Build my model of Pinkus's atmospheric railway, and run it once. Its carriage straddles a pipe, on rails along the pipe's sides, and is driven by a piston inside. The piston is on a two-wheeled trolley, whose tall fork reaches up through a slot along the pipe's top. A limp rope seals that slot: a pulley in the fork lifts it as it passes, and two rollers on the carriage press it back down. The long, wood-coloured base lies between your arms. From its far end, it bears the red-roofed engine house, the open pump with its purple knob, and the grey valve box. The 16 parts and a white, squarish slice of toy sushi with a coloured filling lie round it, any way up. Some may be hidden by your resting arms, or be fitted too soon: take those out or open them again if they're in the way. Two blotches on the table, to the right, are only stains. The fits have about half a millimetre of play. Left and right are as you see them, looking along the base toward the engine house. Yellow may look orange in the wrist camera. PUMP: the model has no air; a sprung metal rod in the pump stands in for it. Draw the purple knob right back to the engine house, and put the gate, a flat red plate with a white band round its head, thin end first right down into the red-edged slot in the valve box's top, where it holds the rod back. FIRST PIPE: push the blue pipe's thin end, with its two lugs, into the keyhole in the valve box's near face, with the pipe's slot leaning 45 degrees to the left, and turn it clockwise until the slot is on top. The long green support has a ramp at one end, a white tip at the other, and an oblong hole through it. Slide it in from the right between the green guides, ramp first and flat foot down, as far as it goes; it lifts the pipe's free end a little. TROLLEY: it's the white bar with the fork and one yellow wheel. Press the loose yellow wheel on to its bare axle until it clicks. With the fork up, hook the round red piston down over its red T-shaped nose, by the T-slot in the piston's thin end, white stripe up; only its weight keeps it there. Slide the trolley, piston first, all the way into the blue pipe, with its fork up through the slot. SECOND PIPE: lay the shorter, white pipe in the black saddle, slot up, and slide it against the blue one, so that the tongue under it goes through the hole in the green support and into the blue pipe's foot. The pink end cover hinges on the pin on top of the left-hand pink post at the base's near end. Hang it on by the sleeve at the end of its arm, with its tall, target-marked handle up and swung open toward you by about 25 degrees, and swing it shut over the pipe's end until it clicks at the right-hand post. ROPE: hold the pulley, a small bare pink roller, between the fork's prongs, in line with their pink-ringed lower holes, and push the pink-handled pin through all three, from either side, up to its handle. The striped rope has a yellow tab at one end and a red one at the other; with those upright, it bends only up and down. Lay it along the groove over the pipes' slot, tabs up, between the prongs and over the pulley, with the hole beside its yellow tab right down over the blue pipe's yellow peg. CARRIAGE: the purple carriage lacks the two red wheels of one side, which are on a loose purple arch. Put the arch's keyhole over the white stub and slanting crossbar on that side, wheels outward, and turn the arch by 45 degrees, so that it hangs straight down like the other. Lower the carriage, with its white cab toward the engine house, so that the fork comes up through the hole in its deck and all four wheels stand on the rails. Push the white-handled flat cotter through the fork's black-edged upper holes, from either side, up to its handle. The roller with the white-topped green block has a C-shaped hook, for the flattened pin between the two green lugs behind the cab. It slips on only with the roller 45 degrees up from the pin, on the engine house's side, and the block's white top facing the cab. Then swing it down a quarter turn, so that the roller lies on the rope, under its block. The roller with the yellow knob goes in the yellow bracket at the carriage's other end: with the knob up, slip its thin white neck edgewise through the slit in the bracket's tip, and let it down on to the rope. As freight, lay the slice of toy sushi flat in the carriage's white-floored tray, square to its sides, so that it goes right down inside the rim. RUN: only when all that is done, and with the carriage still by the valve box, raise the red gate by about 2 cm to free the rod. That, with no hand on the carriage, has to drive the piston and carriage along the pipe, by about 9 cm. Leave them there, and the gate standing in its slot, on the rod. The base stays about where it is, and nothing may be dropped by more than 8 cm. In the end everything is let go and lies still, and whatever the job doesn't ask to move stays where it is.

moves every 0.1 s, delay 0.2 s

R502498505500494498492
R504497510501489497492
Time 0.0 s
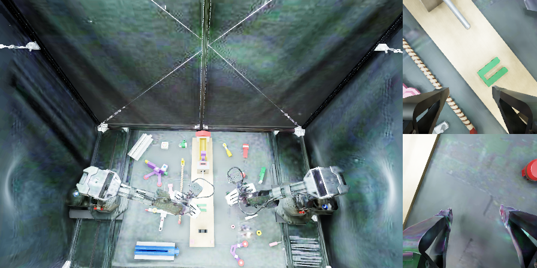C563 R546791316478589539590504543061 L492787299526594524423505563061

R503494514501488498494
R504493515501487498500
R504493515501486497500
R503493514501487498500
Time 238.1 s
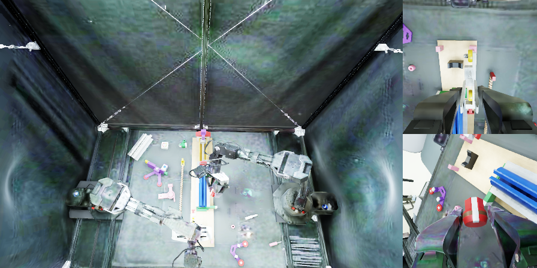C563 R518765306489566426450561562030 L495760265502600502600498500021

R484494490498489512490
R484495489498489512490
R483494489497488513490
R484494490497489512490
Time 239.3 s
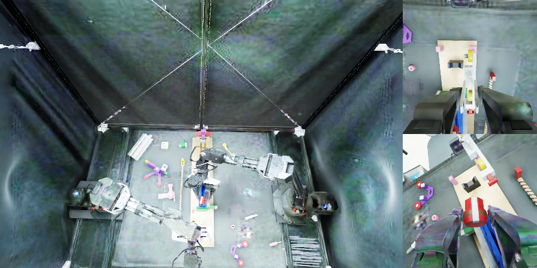C563 R505766298494558419412535531030 L495760265502600502600498500021

R487493491497492511490
R488493492497493510490
R489493492497493510490
R490493492498494509490
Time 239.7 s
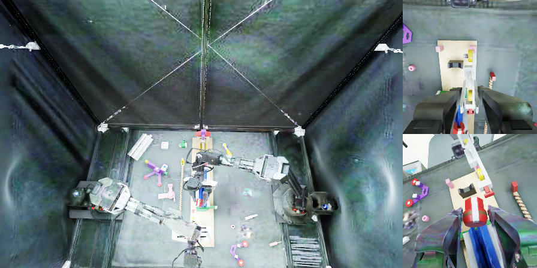C563 R502766295496556417406525522030 L495760265502600502600498500021

R490493493498495508490
R491493493498495507490
R492493493498495507490
R493493494498496507490
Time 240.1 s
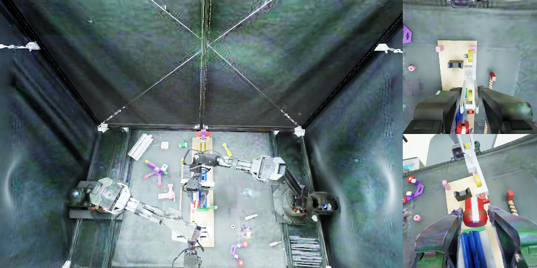C563 R499766293497554416403518515030 L495760265502600502600498500021

R494492494498497506490
R493492495498497506490
R493493495498496506490
R493493494498496507490
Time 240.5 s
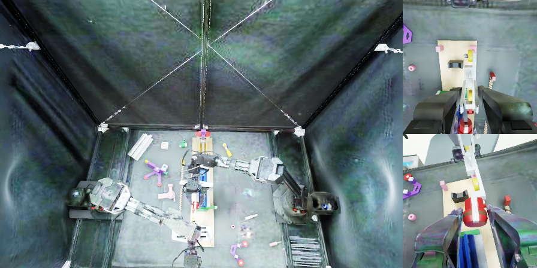C563 R498766292498553415401513511030 L495760265502600502600498500021

R493492494498496507490
R493492494498496507490
R493492494498496507490
R493492493498496507490
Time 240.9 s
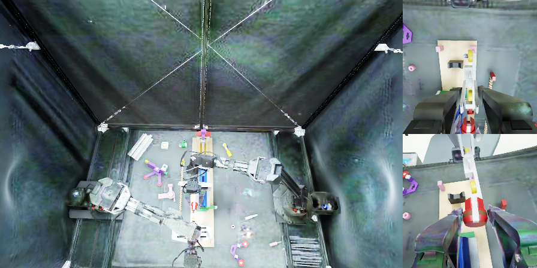C563 R497766291498552415400507507030 L495760265502600502600498500021

R493493494498496506490
R495492495498497505490
R496493497498498503490
R497493497
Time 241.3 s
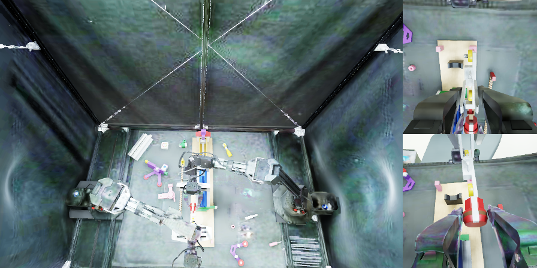C563 R495766290499552414400502503030 L495760265502600502600498500021

R497492497
R497492497
R497492497
R498494498
